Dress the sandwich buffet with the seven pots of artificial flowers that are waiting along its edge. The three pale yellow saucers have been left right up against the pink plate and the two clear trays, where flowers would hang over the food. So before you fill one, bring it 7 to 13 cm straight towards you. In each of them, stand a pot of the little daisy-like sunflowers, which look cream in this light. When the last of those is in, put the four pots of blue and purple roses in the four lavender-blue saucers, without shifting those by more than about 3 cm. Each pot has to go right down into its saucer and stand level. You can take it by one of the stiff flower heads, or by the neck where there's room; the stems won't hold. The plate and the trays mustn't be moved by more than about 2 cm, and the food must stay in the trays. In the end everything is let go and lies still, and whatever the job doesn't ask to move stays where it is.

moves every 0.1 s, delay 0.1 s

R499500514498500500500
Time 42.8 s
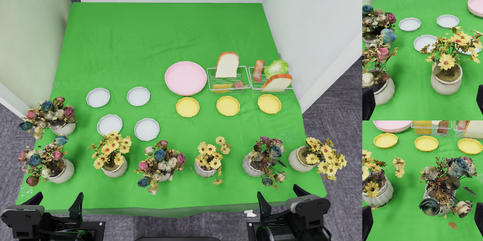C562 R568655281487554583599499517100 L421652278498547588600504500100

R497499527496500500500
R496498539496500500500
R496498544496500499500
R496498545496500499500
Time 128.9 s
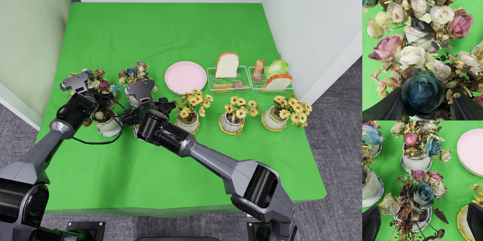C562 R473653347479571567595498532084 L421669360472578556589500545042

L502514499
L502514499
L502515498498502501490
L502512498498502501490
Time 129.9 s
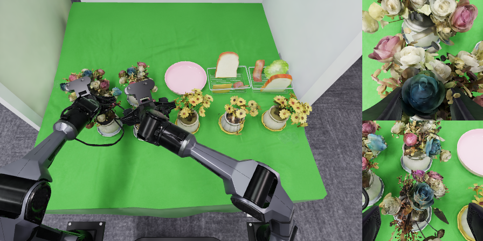C562 R473653347479571567595498532084 L421673360472578556589500545042

L500504499
hold
hold
L501501499500500501516
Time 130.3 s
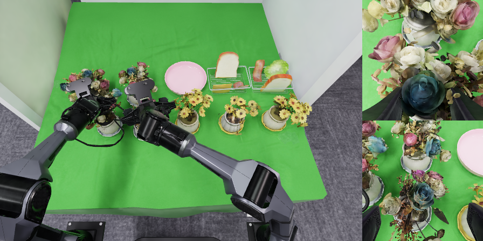C562 R473653347479571567595498532084 L421674360472578555590501544042

L501501499500500501516
L500501499500500500514
L499502498
L499502498
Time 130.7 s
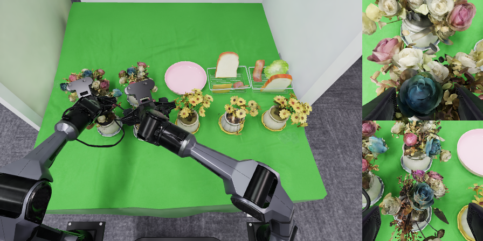C562 R473653347479571567595498532084 L422673360472578557590501543056

L499502498
L499502498
L499502498
L499502498
L502490492
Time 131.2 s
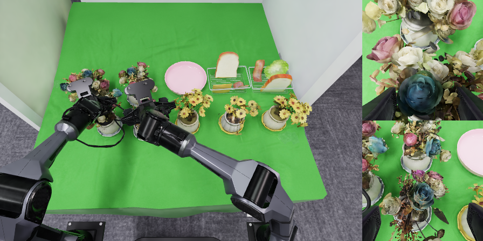C562 R473653347479571567595498532084 L422674360472578556590501543057

L506478486
L508469480
L511466478
L511465480500500500505
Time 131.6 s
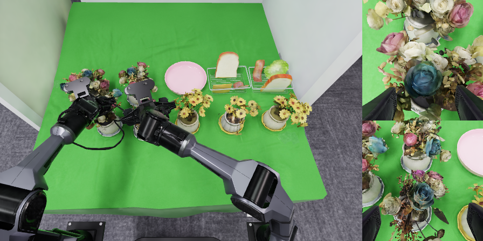C562 R473653347479571567595498532084 L423668355472578556589500545057

L511463481500500500505
L508462488500501500526
L505463493500501501524
L502475497500501501512
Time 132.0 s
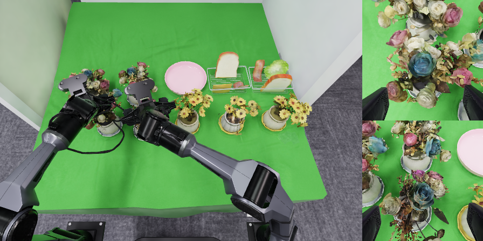C562 R473653347479571567595498532084 L426657350472579555589500545078

L502486499
L502494500
L502496501
L502496501
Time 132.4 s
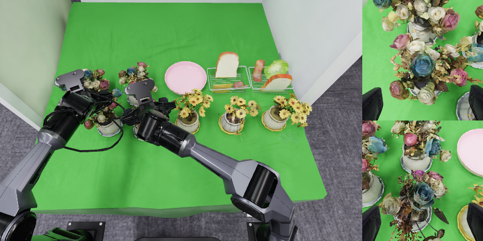C562 R473653347479571567595498532084 L426653349472579555589500545084

L502496501
L501497501
L501498501
hold
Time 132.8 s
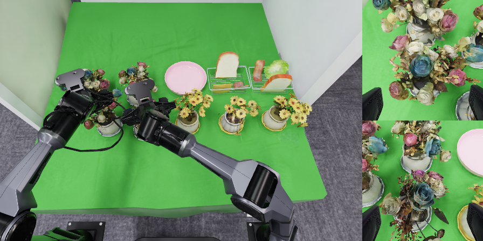C562 R473653347479571567595498532084 L426652350472578555590501544084

hold
hold
hold
hold
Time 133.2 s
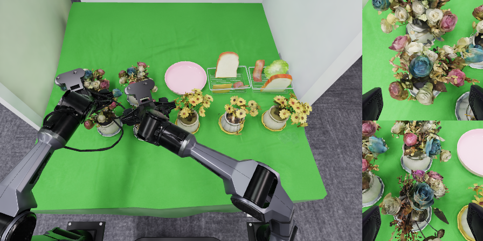C562 R473653347479571567595498532084 L426652350472578556590501544084

hold
hold
hold
hold
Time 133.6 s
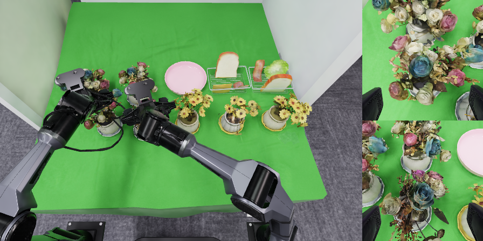C562 R473653347479571567595498532084 L426652350472578556590501544084

hold
hold
hold
hold
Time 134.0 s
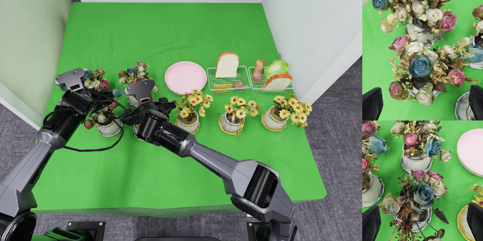C562 R473653347479571567595498532084 L426652350472578556590501544084

done
